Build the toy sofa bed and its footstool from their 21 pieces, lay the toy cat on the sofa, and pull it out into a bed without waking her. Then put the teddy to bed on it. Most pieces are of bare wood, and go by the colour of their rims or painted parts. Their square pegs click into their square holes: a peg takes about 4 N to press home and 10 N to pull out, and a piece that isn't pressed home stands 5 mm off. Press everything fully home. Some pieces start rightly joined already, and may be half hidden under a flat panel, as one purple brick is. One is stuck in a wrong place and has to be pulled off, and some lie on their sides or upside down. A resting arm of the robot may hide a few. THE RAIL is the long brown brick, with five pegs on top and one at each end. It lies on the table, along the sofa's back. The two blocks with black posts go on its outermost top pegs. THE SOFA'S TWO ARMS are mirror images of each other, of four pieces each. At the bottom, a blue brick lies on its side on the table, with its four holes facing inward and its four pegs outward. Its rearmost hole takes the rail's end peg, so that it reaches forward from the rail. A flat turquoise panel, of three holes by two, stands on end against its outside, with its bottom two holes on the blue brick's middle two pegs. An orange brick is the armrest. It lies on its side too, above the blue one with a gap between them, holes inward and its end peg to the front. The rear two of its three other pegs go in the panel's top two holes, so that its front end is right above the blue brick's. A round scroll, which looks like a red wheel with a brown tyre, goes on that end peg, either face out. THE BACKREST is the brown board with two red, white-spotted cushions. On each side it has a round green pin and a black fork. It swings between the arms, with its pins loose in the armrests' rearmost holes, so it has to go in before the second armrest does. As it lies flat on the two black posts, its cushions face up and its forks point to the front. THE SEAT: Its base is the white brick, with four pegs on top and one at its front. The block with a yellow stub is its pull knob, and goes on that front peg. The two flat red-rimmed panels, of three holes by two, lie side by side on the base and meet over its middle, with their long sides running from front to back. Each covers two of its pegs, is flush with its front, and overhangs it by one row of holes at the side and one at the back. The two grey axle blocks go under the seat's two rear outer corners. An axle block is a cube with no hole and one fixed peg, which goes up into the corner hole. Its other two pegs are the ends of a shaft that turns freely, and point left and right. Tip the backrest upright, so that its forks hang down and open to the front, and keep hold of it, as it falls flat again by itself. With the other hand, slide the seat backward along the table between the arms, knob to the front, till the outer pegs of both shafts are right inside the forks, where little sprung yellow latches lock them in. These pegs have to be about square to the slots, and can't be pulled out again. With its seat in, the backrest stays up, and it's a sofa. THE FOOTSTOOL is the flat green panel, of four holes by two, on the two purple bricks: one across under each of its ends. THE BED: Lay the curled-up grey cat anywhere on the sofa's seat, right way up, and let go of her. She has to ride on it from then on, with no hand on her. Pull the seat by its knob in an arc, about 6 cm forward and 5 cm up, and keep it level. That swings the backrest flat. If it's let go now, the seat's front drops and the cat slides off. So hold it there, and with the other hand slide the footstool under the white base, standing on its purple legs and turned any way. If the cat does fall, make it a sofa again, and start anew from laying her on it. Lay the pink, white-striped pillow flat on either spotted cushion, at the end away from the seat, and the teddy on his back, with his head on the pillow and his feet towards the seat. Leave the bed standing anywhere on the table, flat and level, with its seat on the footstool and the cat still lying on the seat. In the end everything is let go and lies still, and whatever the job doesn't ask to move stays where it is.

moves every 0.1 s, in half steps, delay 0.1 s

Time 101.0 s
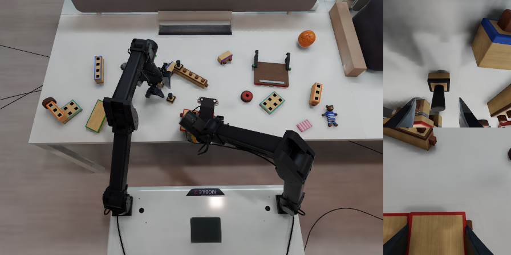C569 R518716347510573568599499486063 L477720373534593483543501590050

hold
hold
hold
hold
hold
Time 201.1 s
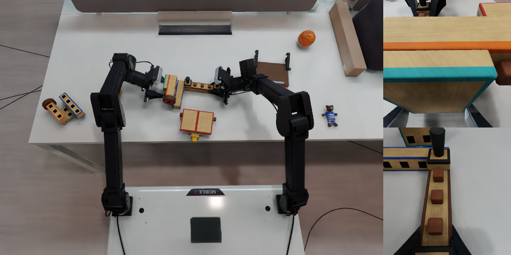C569 R521724383415551512514499599031 L480721378586550491486505401063

L509518495493504501490
L505514493494504499490
L507512492
L509510492
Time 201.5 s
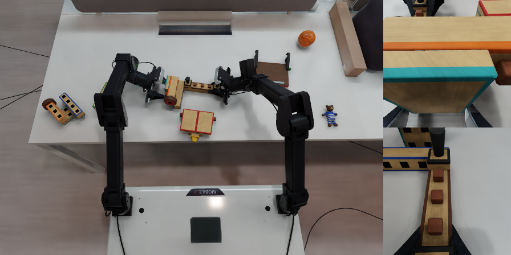C569 R521724383415551512514499599031 L481723378586550488484504401063

L506508495
L504502499
hold
hold
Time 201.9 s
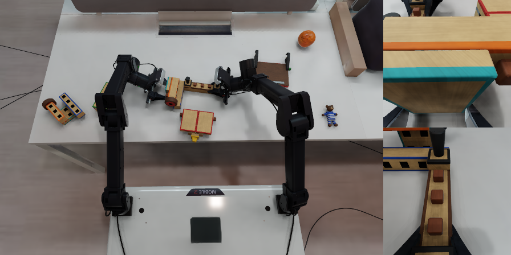C569 R521724383415551512514499599031 L482724377586550487483504401063

hold
hold
L503500495
L505502491496498501490
L505500493
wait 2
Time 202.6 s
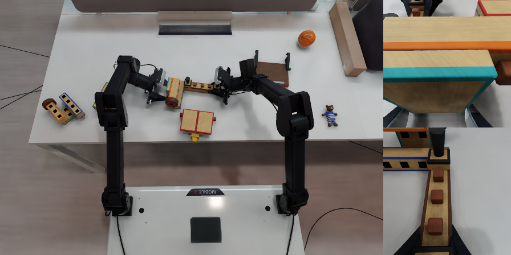C569 R521724383415551512514499599031 L483725376586549487484502401063

hold
hold
hold
L503500497
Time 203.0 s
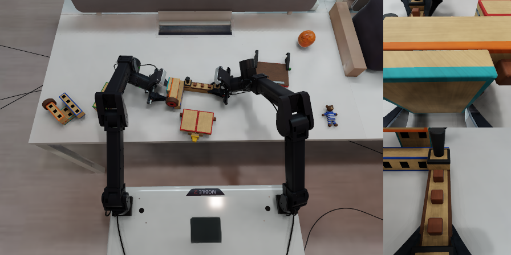C569 R521724383415551512514499599031 L483725376586549487484502401063

L506500498
L507498499
L507500499
L509500498
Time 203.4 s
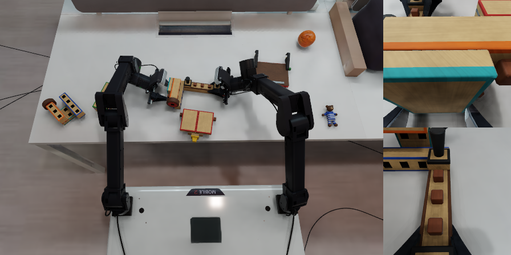C569 R521724383415551512513499599031 L484725376586550487484502401063

L507500499
L504500499
hold
hold
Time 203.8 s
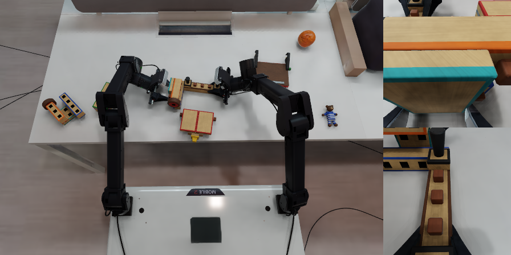C569 R521724383415551512513499599031 L485725376586550487484502401063

hold
R490496498498498501490 L512496496499502496490
R483492495500496503490 L524492491499502493490
R483494495 L522492492498502494490
R479490494501496504490 L531488491498504491490
R474488493502494506490 L537486488497504490490
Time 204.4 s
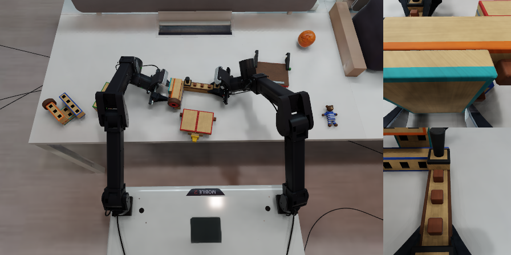C569 R521724383415551512513499599031 L485725376586550488484502401063

R470486491502494506490 L541484487496506488490
R470486491502494506490 L541484487497506487490
R466484489502492506490 L547482485496506485490
R463484486502492506490 L552482481495506484490
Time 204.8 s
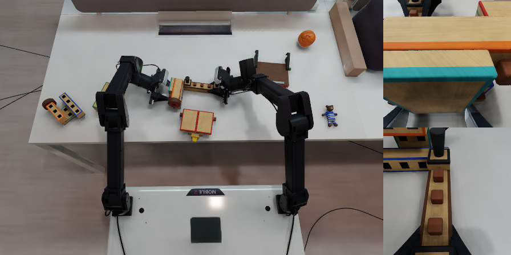C569 R521724384414550512513499599031 L485724376585551487484502401063

R460482486503492507490 L556482480496506483490
R459480487503492507490 L557478482495506481490
R460482486502492509490 L557478482495506481490
R460482486503490507490 L556478480496508483490
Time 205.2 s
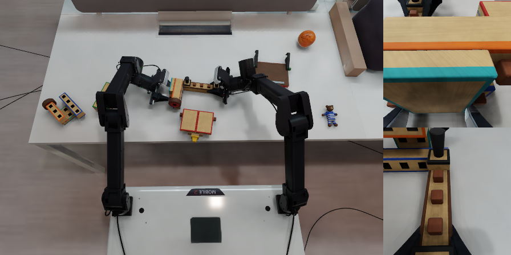C569 R520724384414550512514500599031 L486725376586550488485501401063

R460480486503490507490 L556478480496508483490
R460480486503490507490 L556478480496508483490
R460480486503490507490 L556478480496508483490
R460480486503490507490 L556478480496508483490
R460482486505490509490 L556480480496508483490
R460482486505490509490 L556478480496508483490
R460480486505490509490 L556478480496508483490
R460480486503490507490 L555478479496508483490
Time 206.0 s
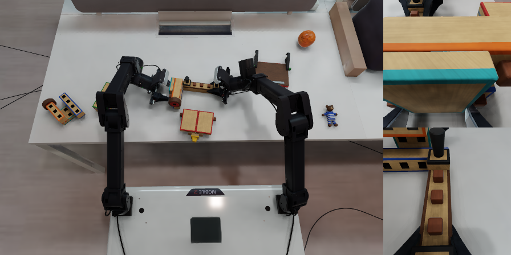C569 R520724384414550512514500599031 L486725376586550488485501401063

R476488489504494505490 L537486486497506487490
R491494495501496502490 L519492492498504491490
R500498497500498500490 L509494495501502494490
R509504498499500498490 L500498500500500497490
R507504499
R506502501
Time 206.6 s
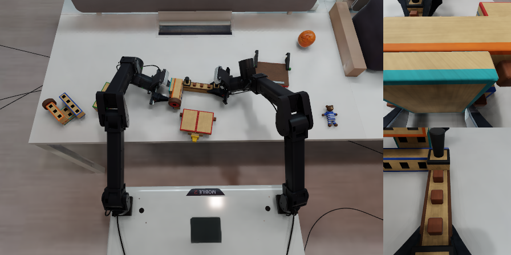C569 R520724383414550512513500599031 L486725376586550488485501401063

R504502499500502500520 L501498502500500497514
R503502500500502500520 L501498502500500497505
R504502499500502497516
R506508498 L499504498
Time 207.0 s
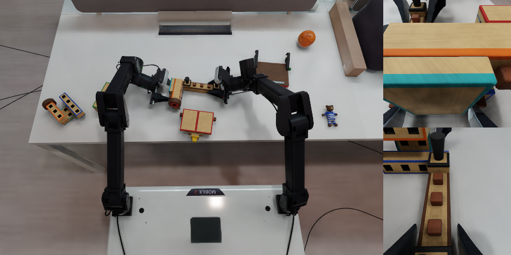C569 R520723384413549512513499599048 L486724376586549488485502401069

R506508498 L499506498
R506508501 L500506500
R503504500 L500504500
hold
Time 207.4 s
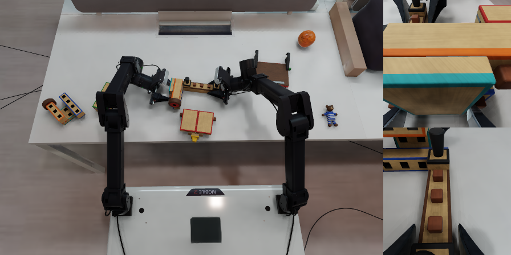C569 R521724383414550512514499599050 L486724376587549488485502401068

hold
R517486496 L481492502
R535470495 L465482505
R545458495 L453476505
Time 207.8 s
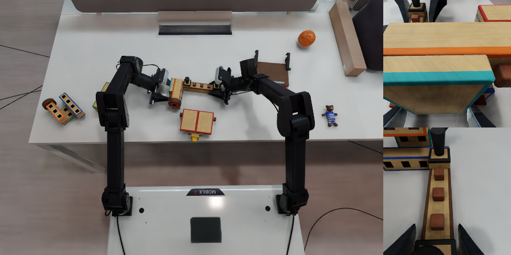C569 R522723383415551512514500599050 L485723376587548488484502401068

R545456492 L450476505
R541460490 L470488498
R537464488 L488498492
R546460496498504501500 L498502494
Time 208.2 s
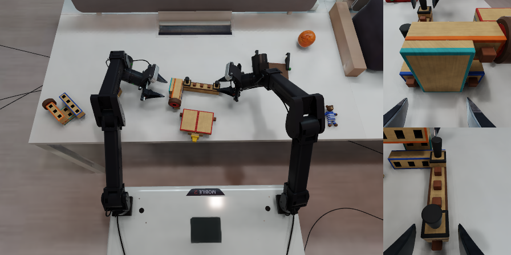C569 R532716382416552513515499599050 L477719378587548489486503401068

R554454503496514498500 L499502496
R548460515495526497500 L499504496
R543476525493536495500 L497504497
R535488531492540496479
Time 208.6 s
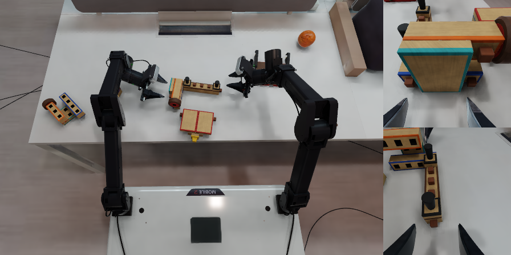C569 R541708384419554522526500596050 L477719377587548488485502401068

R536486535492542496479
R537484537493544498489
R537486537495544497500
R536490538495544497500
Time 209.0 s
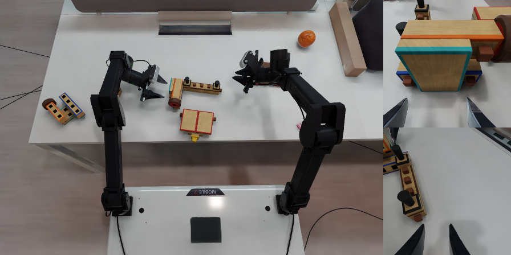C569 R548705389429558539550503586030 L477719377587549488485502401068

R536492535495544497500
R536492535494544499500
R536494535494544499500
R537496537496544498500
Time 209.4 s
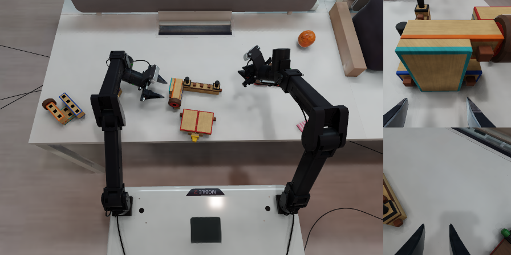C569 R555704395444562555572505569030 L477719377587549488485502401068

R537498537496544498500
R537500537496544498500
R537500537496544498500
R539504538495544497500
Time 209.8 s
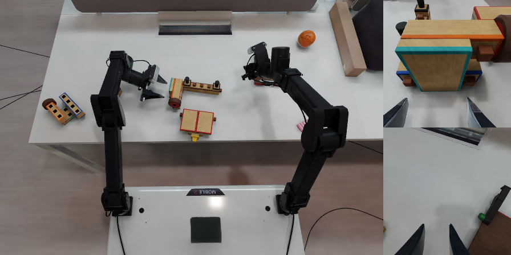C569 R562704400462566565588505547030 L477719377586549488485502401068

R540512537495544497500
R540518534495544497500
R539518533493544498500
R540520534495546497500
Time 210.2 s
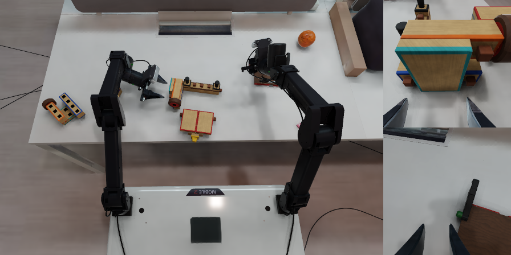C569 R569706406482569570597503522030 L477719377586549488485502401068

R542520533493546495500
R534524536495536497500
R527522537497526497500
R522520534499518498500
